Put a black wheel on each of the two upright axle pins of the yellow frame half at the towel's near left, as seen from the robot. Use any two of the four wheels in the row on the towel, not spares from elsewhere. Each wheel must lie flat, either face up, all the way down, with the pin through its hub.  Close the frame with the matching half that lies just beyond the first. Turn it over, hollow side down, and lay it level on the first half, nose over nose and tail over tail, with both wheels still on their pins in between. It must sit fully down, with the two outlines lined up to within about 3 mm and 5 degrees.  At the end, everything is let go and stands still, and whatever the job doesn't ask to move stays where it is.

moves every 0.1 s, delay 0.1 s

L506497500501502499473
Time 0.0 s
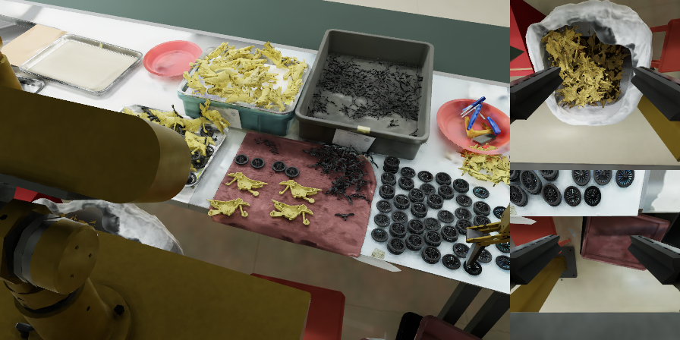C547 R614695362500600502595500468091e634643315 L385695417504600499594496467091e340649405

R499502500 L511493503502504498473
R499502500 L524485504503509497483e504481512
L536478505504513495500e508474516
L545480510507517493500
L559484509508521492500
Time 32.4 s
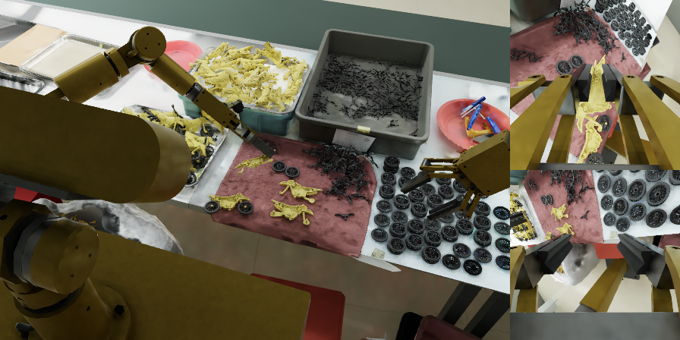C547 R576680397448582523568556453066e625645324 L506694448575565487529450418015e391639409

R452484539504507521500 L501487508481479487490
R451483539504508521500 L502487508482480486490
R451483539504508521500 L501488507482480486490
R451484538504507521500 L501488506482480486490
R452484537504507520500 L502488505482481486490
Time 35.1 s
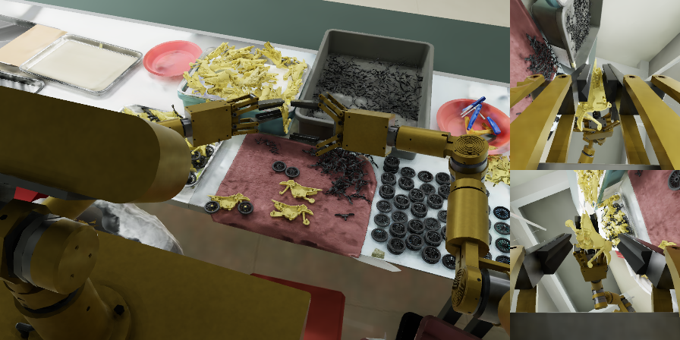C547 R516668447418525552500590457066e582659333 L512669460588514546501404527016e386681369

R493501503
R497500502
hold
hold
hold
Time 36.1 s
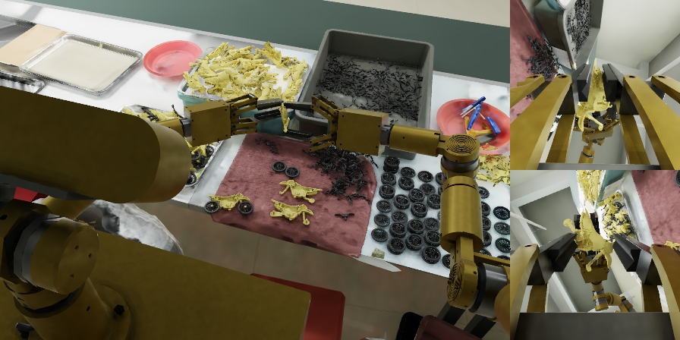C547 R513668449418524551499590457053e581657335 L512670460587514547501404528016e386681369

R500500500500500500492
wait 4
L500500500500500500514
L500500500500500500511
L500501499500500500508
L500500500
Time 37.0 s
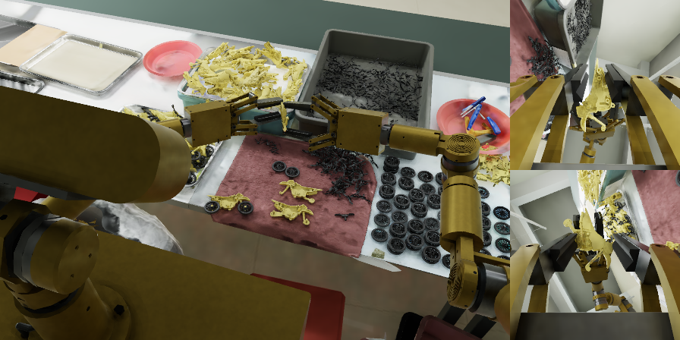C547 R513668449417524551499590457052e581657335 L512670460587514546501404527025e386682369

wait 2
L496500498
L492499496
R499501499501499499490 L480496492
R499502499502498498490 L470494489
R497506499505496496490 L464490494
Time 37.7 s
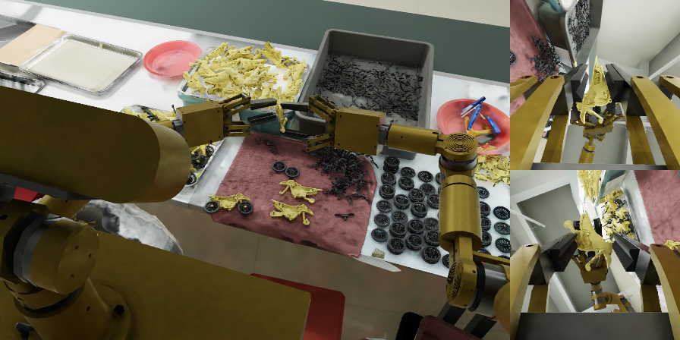C547 R512668448417524550501591458052e580657335 L508669458588514546501404527025e383683368

R494508496508493493490 L460489500
R491511494511490489490 L460485509
R489513494515488486490 L461483515
R487514493516486486490 L465483516
R486515492517485485490 L470485515
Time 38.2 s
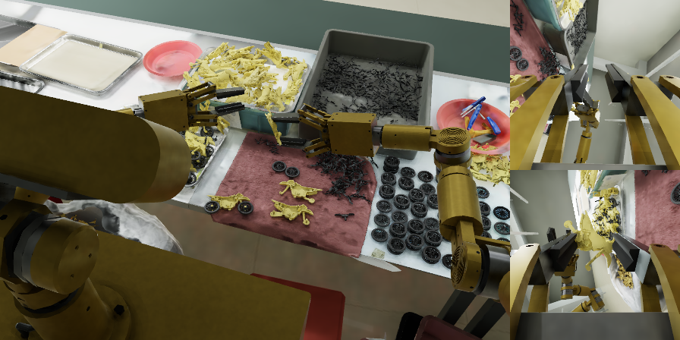C547 R508676445414531541525595481052e581649339 L488660459588513546500404527025e367684371

R486513493517485485490 L480490511
R486514493517485484490 L487494508
R486513493516486484490 L494497504
R485513493517485485490 L498499502
R485514492517485485490
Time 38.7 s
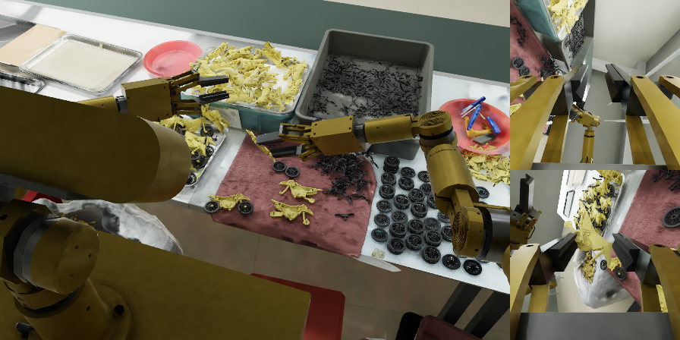C547 R502685441416545530552584518052e579637345 L480656463588513546500404527025e361681376

R484513492517485485490
R485516492518485484490
R484516492517485484490
R485519491517484484490
R484516491517485485490
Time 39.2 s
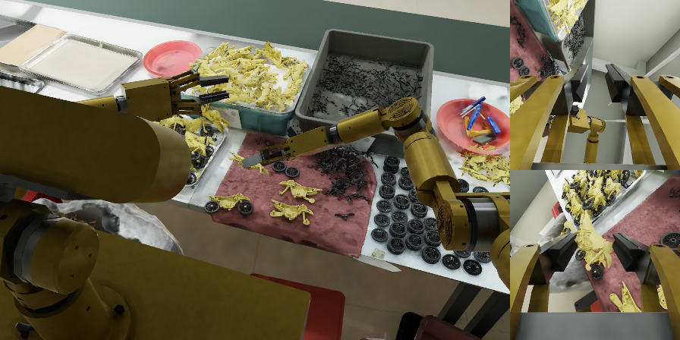C547 R494696437427563525562548562052e572634346 L480656463588513546500404527025e361681376

R485516491517485485490
R485519490517485484490
R487515492514488487490
R488514492511490490490
R490514494508493493490
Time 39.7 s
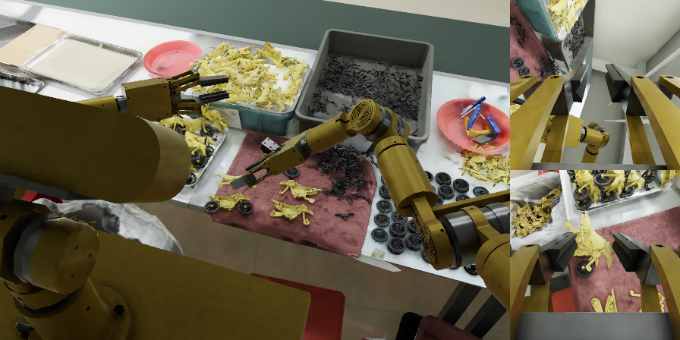C547 R488703433438574527553513584052e568639343 L480656463588513546500404527025e361681376

R490514495505495496490
R493511496502498498490
R495507497
R497504498
R499501499
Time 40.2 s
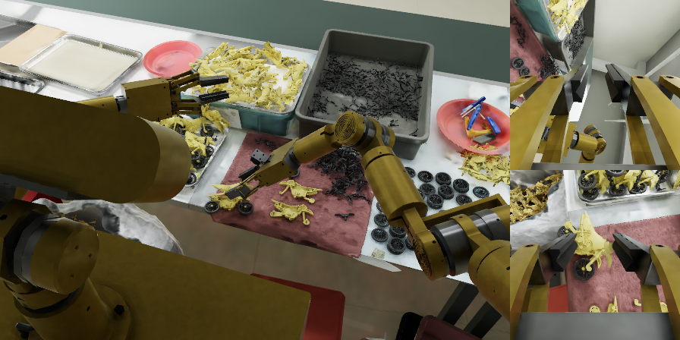C547 R484709432442576530547502588052e565643341 L480656463588513546500404527025e361681376

hold
hold
R494504493499500504490
R488509487498501507490
R494509490498501504490
R499504496
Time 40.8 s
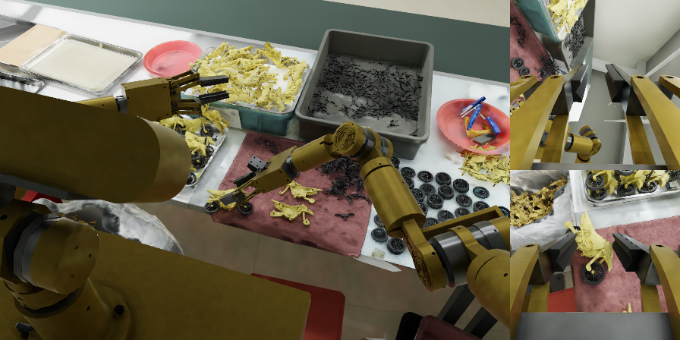C547 R481712428438573529547505588052e566647339 L480656463588513546500404527025e361681376

hold
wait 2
R501505502
R502510504
R501507502
R499501501
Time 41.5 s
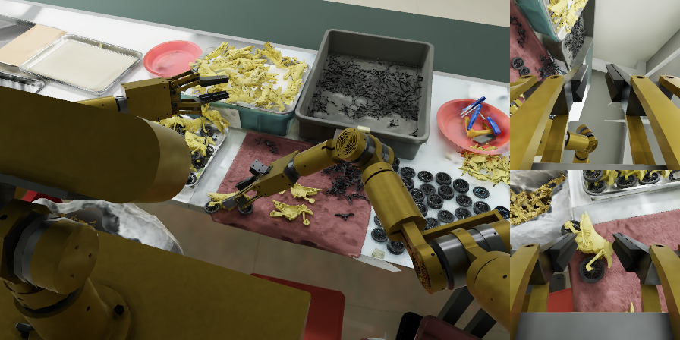C547 R482715429438573529548506588052e566648339 L480656463588513546500404527025e361681376

hold
hold
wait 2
R500504501
R500507502
R499504500
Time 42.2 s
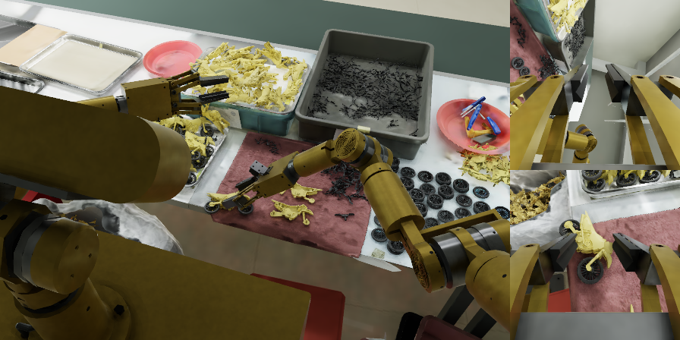C547 R482716429438573529548506588052e565647339 L480656463588513546500404527025e361681376

hold
hold
hold
R500501500500500500514
R500501500500500500513
R500500500500500500510
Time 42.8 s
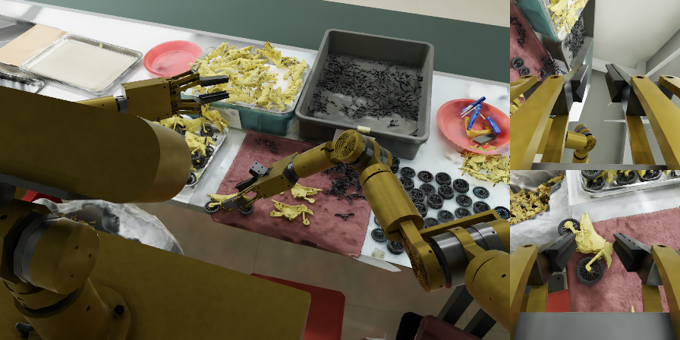C547 R481717429438573529548506588058e565647339 L480656463588513546500404527025e361681376

hold
hold
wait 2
R502497499
R504494498
R508487497
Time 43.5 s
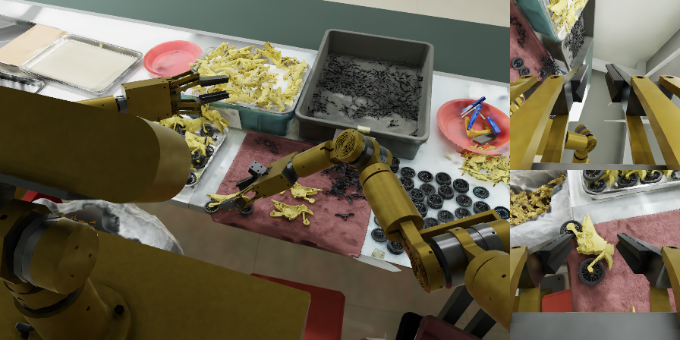C547 R481716429438573529547506588063e565647339 L480656463588513546500404527025e361681376

R512482496
R514481497
R514481496
R511486497
R507492499
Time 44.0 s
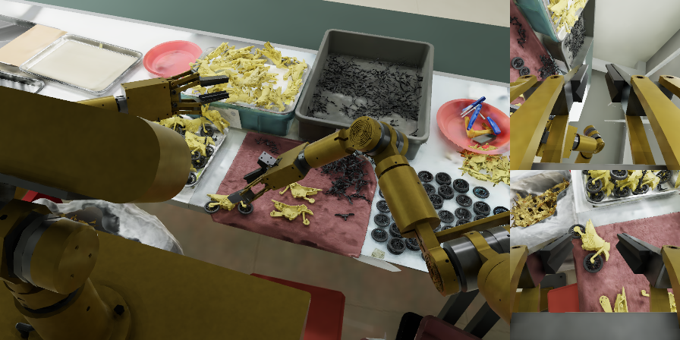C547 R486707427437573528547506588063e571649338 L480656463588513546500404527025e361681376

R504497500
hold
hold
hold
hold
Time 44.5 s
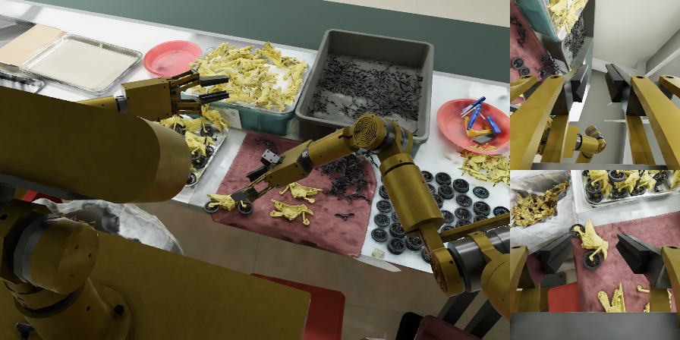C547 R488705426438573529547506588063e573650338 L480656463588513546500404527025e361681376

hold
hold
hold
hold
hold
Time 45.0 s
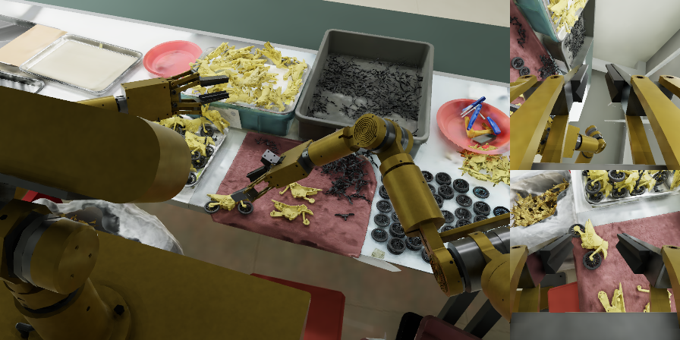C547 R488705426438573529547506588063e573650338 L480656463588513546500404527025e361681376

hold
hold
hold
hold
hold
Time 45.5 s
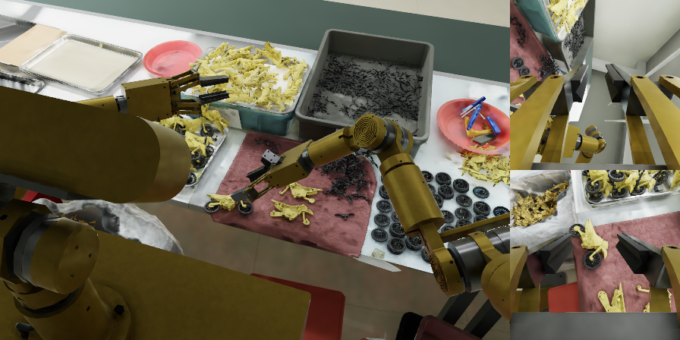C547 R488705426438573529547506588063e573650338 L480656463588513546500404527025e361681376

done
